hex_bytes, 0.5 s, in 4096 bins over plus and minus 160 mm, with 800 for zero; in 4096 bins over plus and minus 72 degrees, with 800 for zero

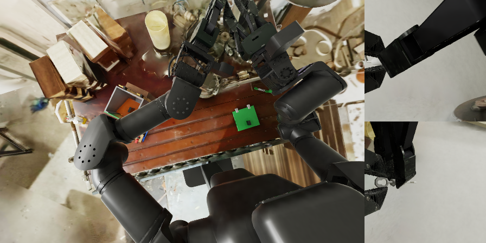R 135 340 343, -50 1 86, 82 -32 48, 17. L 111 327 372, 39 -13 91, -25 94 24, 12. Camera 700, -1 100 0, 100 1 0

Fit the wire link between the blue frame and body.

8008048027FC7FC7FFB5F8038067FE7FE7FE800FFF
